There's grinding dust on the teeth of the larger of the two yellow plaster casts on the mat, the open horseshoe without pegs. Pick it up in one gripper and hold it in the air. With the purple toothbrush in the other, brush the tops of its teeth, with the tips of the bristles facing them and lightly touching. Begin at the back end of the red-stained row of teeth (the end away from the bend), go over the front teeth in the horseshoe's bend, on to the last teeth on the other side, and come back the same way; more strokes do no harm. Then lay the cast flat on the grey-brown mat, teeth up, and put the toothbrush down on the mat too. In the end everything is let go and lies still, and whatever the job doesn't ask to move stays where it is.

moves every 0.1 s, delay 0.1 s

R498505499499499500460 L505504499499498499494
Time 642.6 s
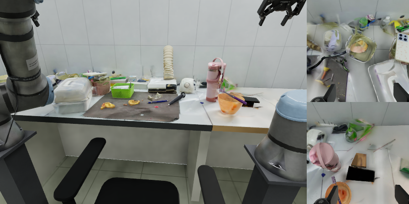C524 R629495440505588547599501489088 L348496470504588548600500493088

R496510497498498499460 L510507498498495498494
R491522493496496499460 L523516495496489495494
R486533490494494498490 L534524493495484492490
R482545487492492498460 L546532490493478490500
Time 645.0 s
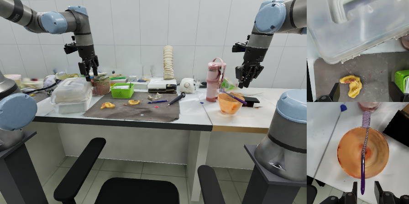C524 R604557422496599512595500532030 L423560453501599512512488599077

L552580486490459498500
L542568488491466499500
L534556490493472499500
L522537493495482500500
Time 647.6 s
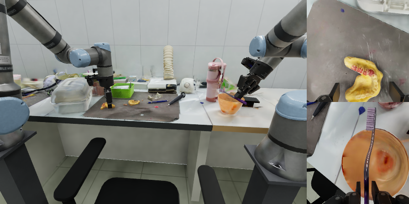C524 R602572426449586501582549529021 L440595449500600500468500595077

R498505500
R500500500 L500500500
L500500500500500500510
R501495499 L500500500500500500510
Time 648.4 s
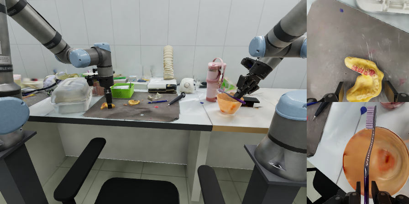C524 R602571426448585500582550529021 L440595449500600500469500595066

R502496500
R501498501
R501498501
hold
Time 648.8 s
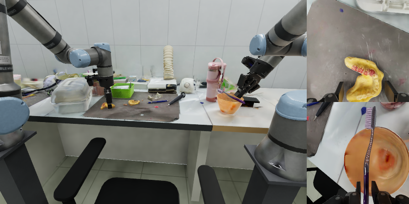C524 R602570426448585500581550529021 L440595449500600500469500595066

hold
R501498501502500497500 L500500500500500500460
R501498501502500494500 L500500500500500500460
R500497501504501487500 L500500500500500500460
R499497500505500481500
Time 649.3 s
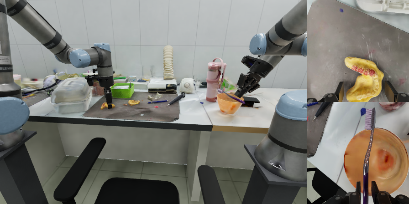C524 R602570426450586501583548530021 L440595449500600501469500595061

R498498500506501474500 L500500500500500500460
R498499500507500469500 L500500500500500500460
R498500500507500468500 L500500500500500500460
R498501500507500468500
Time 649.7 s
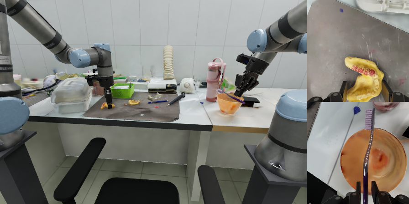C524 R602569426468594505590529531021 L440595450500600501469500595056

R499501501506500473500
R499501501505500478500
R500500501504500485500
R500500500503500491500
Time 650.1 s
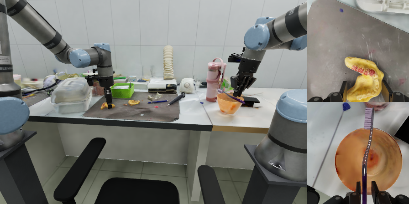C524 R601569426491599509594506532021 L440595450500600501469500595056

R500500500502500495500
hold
hold
hold
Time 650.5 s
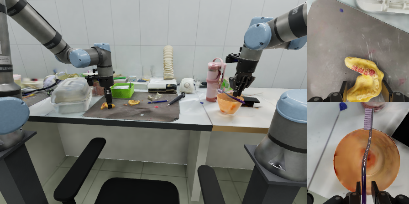C524 R601569426496599511595500532021 L440595450500600501469500595056

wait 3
R499502500
R499504500499501500500
R498505501
R497506501
R497505501
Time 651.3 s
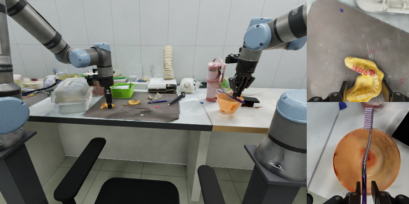C524 R601570426497599511595499532021 L440595450500600501469500595056

R498503500
R499502500
hold
hold
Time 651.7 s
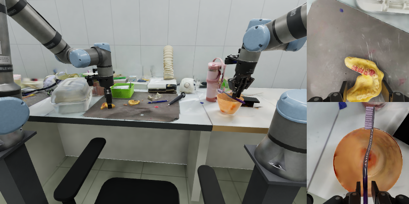C524 R601571426497599511595499532021 L440595450500600501469500595056

hold
R499503501
R499505501
R499507501499500499500
R499509501
R499507500
R499505500
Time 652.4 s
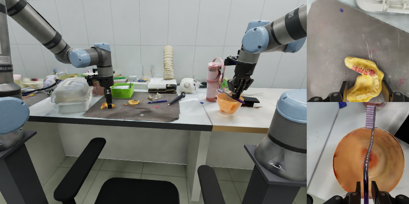C524 R600573426497599510595499532021 L440595450500600501469500595056

R500503500500500500480
R500502500500500500480
R500501500500500500480
hold
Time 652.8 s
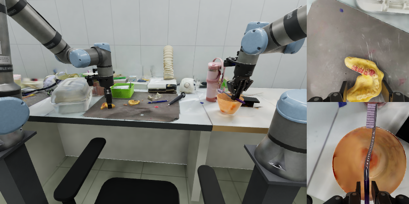C524 R600574426498599510595499532014 L440595450500600501469500595056

R500500500500500500492
R500500500500500500493
R500500500500500500493 L500493500
L500485500
L501469500499498500490
L503454500499496500490
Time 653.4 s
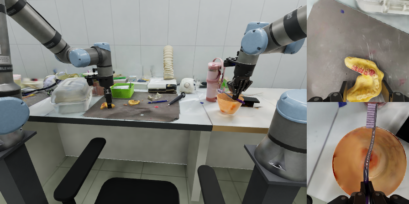C524 R600574426498599510595499532008 L440594449500600500469500595056

R500494498 L509450500497487502490
R499489496 L515450499495478504490
R497475491 L524458498492467506490
R493462488501499499493 L530465497490458509490
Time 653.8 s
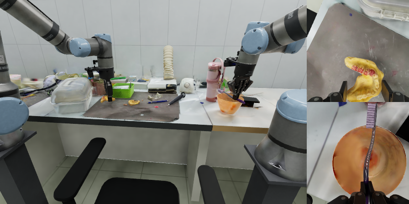C524 R600573426498600509595499532008 L442584449499600498460502592056

R481456486503496496493 L534472497489451511490
R470453486505494493493 L537477496489448513490
R451458488508489486493 L538479496489446516490
R434463491510486481493 L539480496490446517490
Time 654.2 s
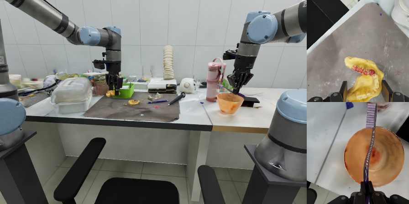C524 R596564423500599511594496534008 L450576449493599487429504570056

R419467493512483475493 L539480496491446519490
R408469495513480472493 L539481496491446521490
R400470495513479469493 L539481497492447523490
R396470495513478467493 L539481497493447525490
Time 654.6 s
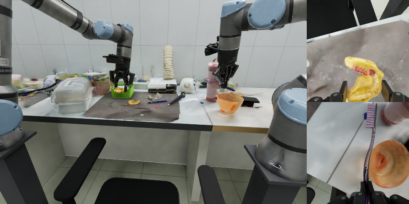C524 R579556421517596520586475545008 L459572448487596474405496531056

R393471495511478466493 L539481497494448527490
R392471495510479464493 L539481496495449528490
R391472494508480463493 L538481496496452529490
R391472494507481463493 L537482496497454529490
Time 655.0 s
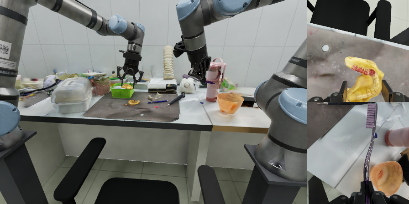C524 R554549420539586533566449555008 L468567447481590462404475489056

R394475496506483464493 L531485497497462525490
R398478498504485466493 L525487497498469521490
R411488505503488472493 L517491498499480514490
R423497511502491479493 L510495499499488509490
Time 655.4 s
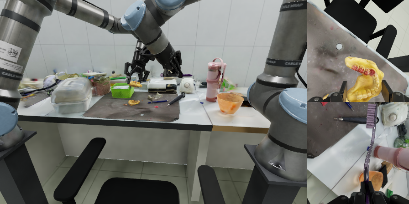C524 R529542420557569544539430560008 L476564446476585452420455460056

R438507517501494486493 L506497499500493505490
R450514522501497492493 L503498500500497502490
R463515521500498496493
R473513519
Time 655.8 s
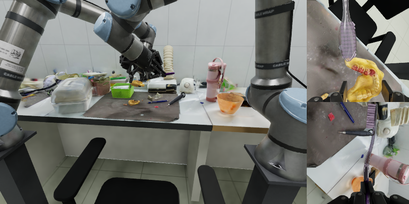C524 R512543423564560548525425561008 L478563446475583450426451454056

R483509513
R489505509
R494503505
R497501503
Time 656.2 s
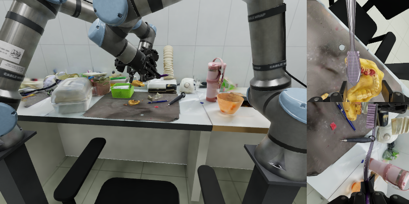C524 R508546426564560549524425561008 L478563446475583450426451454056

R498500502
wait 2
R500503501501500501493
R500506501
R500508500
R501509499
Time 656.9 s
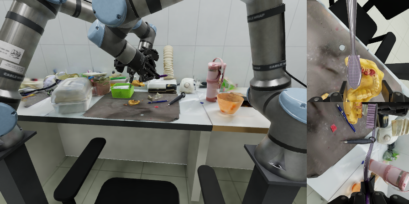C524 R507546427564560549524425561008 L478563446475583450426451454056

R500508498
R500507498
R497504498
R495501498500499499493
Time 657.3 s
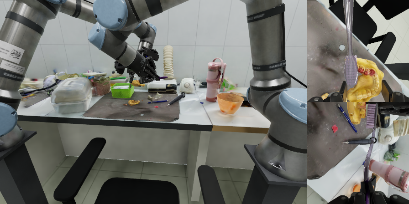C524 R507548427563560549524424561008 L478563446475583450426451454056

R492499497
R488496496501499498493
R486495496
R485494496502499498493
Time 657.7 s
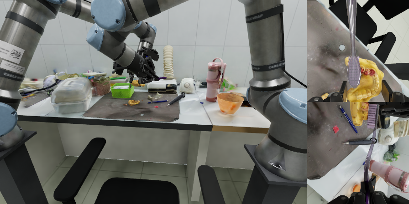C524 R506548426564559550523424561008 L478563446475583450426451454056

R484494497502499498493
R484493497501498497493
R484494500501498496493
R485494503500497495493
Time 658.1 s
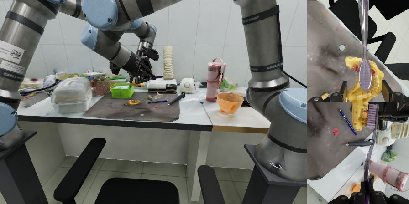C524 R502547425564557551521423560008 L478563446475583450426451454056

R486496507499497496493
R487498510498497496493
R488500512497498497493
R490501514496498497493
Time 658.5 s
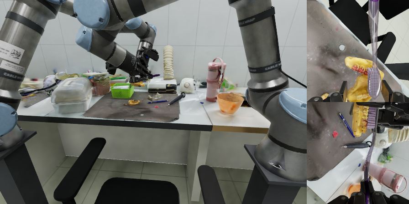C524 R499546427565555552517422561008 L478563446475583450426451454056

R494503515495498498493
R497504516494499499493
R501506515495499500493
R504507514495500501493
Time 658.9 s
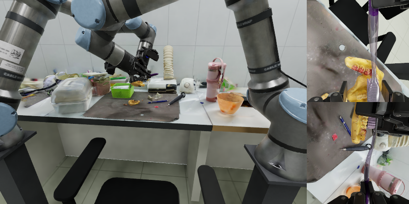C524 R497546430565556551515424564008 L478563446475583450426451454056

R506508513496500502493
R509509512496501502493
R509508510497501502493
R509507508497501502493
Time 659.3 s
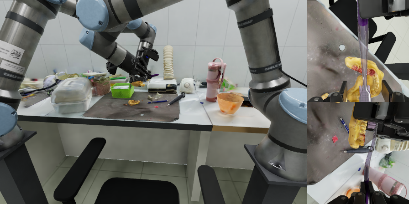C524 R498548434565558549516427566008 L478563446475583450426451454056

R507505505
R505504503
R503502501
R502501500
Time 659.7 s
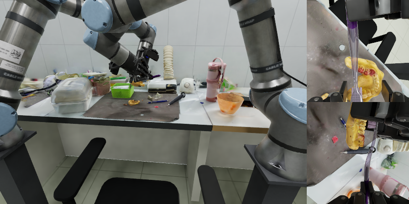C524 R499549435564560548517428568008 L478563446475583450426451454056

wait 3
R500499498500501499493
R498497497501502499493
R496495494501502498493
R493493492502501497493
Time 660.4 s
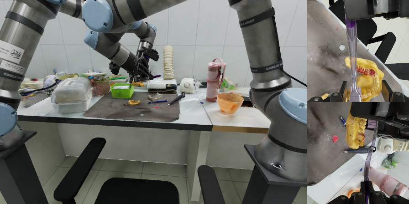C524 R500549435565560547517428568008 L478563446475583450426451454056

R491492490503501497493
R490491488503500497493
R492492486504500498493
R494493485505501498493
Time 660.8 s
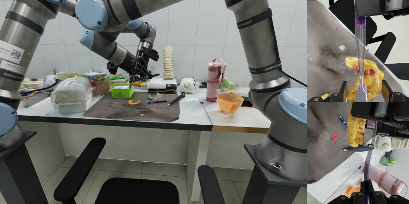C524 R498547433566557548516426566008 L478563446475583450426451454056

R498495484505501499493
R501496484505502500493
R504497484505502501493
R507498484504502502493
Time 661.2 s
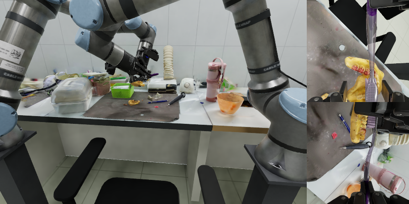C524 R497546429567555549516424563008 L478563446475583450426451454056

R510500485503503503493
R512501487502503504493
R514504491501503504493
R515505495500503504493
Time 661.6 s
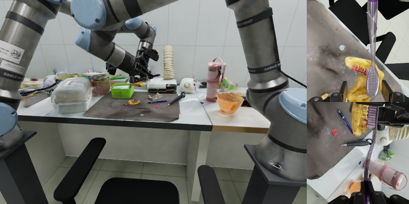C524 R500546426567555549519422560008 L478563446475583450426451454056

R515506498500502503493
R516507500499502503493
R516507502499502502493
R516507503498502502493
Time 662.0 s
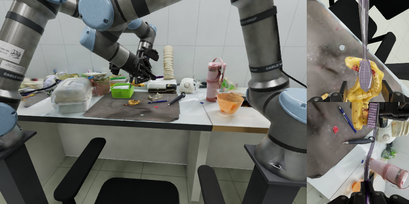C524 R503547425567557548522423560008 L478563446475583450426451454056

R515506503
R513505503
R510503502
R506502501
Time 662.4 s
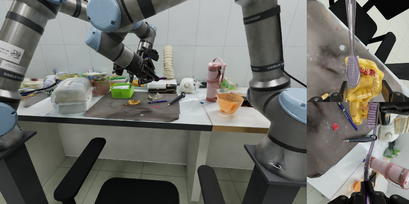C524 R507549426567558547524424560008 L478563446475583450426451454056

R504501500
R502500500
hold
hold
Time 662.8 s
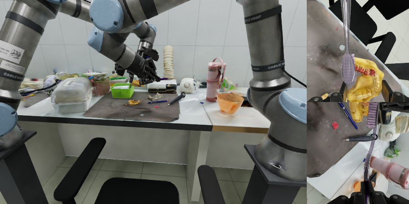C524 R508549426567558546524424561008 L478563446475583450426451454056

hold
R498499500
R496498499500499500493
R492496498
R488495497
R485494497501498499493
R484494496
R483494497501499497493
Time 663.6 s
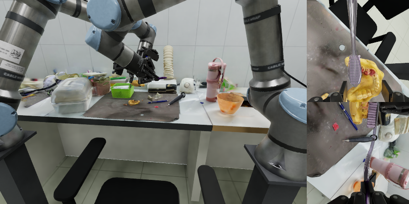C524 R506548426566558547524424561008 L478563446475583450426451454056

R483493497501498496493
R483494500501498495493
R483494502500497495493
R484496506499497495493
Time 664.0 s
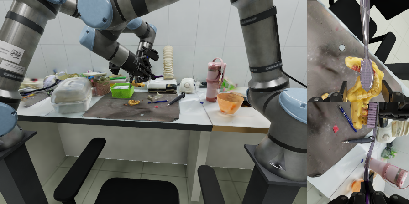C524 R502546425567556548521423560008 L478563446475583450426451454056

R485498509498497496493
R487500512497498496493
R489501514496498497493
R492503516496499498493
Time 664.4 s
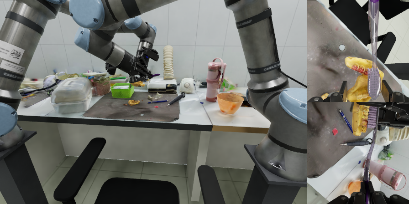C524 R499545427568554549517423562008 L478563446475583450426451454056

R495504516495499499493
R499506516495499500493
R503507515495500501493
R506509513496500501493
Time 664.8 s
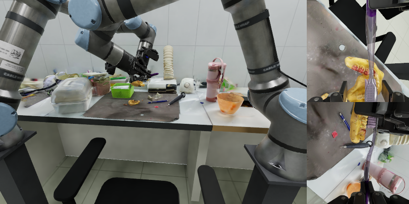C524 R497546431568555547515426565008 L478563446475583450426451454056

R508510512497501502493
R509509510497501502493
R508508508498501502493
R506506506
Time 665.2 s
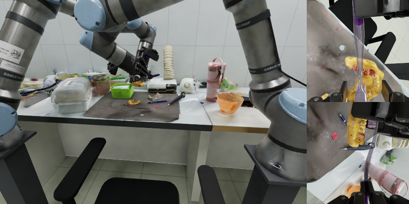C524 R499548434568558545517428567008 L478563446475583450426451454056

R504504504
R502502502
hold
hold
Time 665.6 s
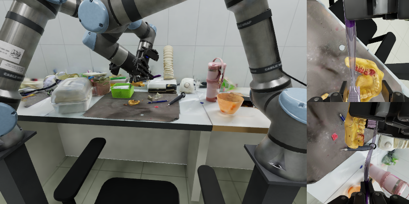C524 R500549435567559545518428567008 L478563446475583450426451454056

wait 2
R498498498
R497497496
R494495494501499499493
R491493492502499498493
R490492489503499498493
R489492488503499497493
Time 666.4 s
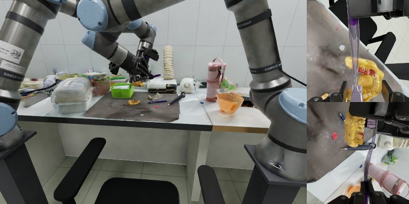C524 R499548434568558545517428567008 L478563446475583450426451454056

R491493486504499497493
R493493485505500498493
R497495484505501499493
R500496483505501500493
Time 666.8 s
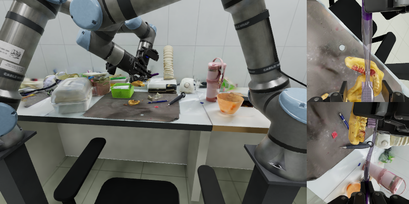C524 R498546431569555547516426565008 L478563446475583450426451454056

R504498484504502501493
R507499484504502501493
R510500485503503502493
R512502487502503503493
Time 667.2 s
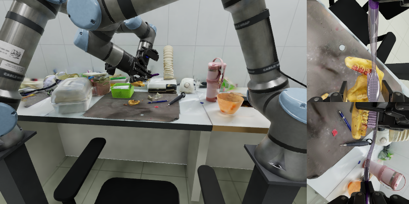C524 R498546428569554548517423562008 L478563446475583450426451454056

R513504491501503504493
R514506494500503504493
R515507497500502504493
R515507500499502503493
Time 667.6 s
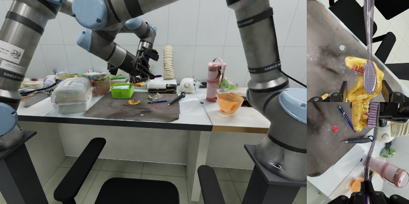C524 R501546425569555547521423560008 L478563446475583450426451454056

R516507502499501502493
R516507503498501502493
R515506503
R513505503
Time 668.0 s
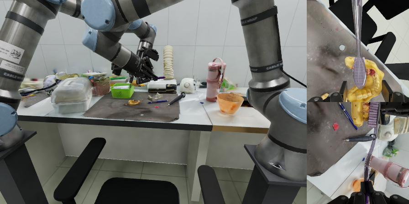C524 R505548426568557546523424561008 L478563446475583450426451454056

R509504502
R506502501
R503501500
hold
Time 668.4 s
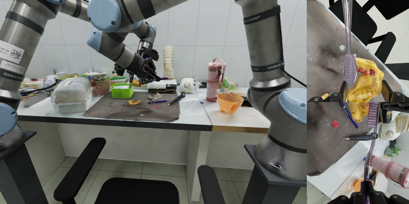C524 R507549426568558545524425561008 L478563446475583450426451454056

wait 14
R502497501
R503494502
R510487499 L494504502503499500490
R517480496 L487508504505498499490
R524480489498500503493 L471517509512496497490
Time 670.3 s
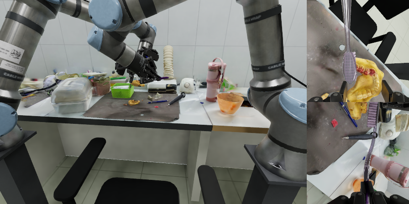C524 R509548426568558545524425562008 L478563446475583451426451454056

R529482484496500505493 L456524513518493495490
R524500485490498511493 L442532518524491492490
R517516490485496517493 L431537521529489490490
R506536498479494523493 L425540522531488489490
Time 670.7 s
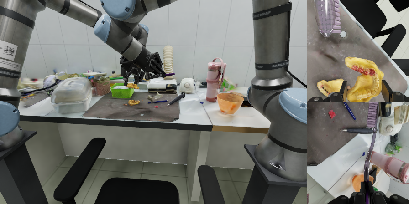C524 R515544423564564542527429565008 L467569450482591463427463443056

R498551505475493528493 L421542523532488488490
R492560510473491532493 L427543521530488489490
R488565514472490534493 L433544519527489489490
R486568515472489537493 L448544514521492492490
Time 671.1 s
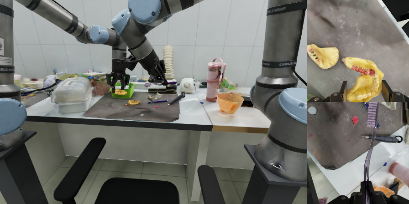C524 R515555423548582532536449578008 L451578455493598484430484430056

R484569516473489538493 L462545509515494494490
R485569516475489536493 L476541505509497496490
R486567515478490534493 L486537502505498498490
R490563512483492526493 L493529501
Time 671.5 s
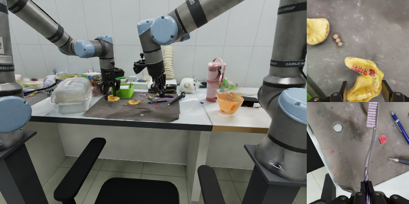C524 R511572427518598513540481590008 L441588458499600498434498425056

R493559509488494519493 L496522500
R496550505493496512493 L498514500
R498542503496498507493 L499508499
R500531502498499504493 L499505499
